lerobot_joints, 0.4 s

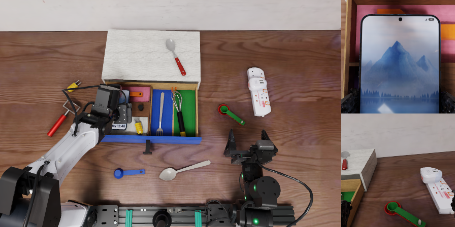R joints -5 0 0 -4 -5 2, 243 -264 177, 100 -3 -9, -3 -100 -3, 93. L joints -17 92 51 -19 -5 -13, 366 165 68, 50 -2 -86, -4 -100 0, 74. Camera 75 -21 866, 32 -1 -95, -1 -100 1
{"right_j1.pos": -4.7, "right_j2.pos": 0.2, "right_j3.pos": 0.0, "right_j4.pos": -4.1, "right_j5.pos": -4.9, "right_j6.pos": 1.7, "right_grip.pos": 100, "left_j1.pos": -17.4, "left_j2.pos": 92.4, "left_j3.pos": 50.6, "left_j4.pos": -19.0, "left_j5.pos": -5.4, "left_j6.pos": -12.8, "left_grip.pos": 80}

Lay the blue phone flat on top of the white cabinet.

{"right_j1.pos": -4.7, "right_j2.pos": 0.2, "right_j3.pos": 0.0, "right_j4.pos": -4.1, "right_j5.pos": -4.9, "right_j6.pos": 1.7, "right_grip.pos": 100, "left_j1.pos": -17.0, "left_j2.pos": 91.1, "left_j3.pos": 54.2, "left_j4.pos": -21.4, "left_j5.pos": -5.1, "left_j6.pos": -12.1, "left_grip.pos": 36}
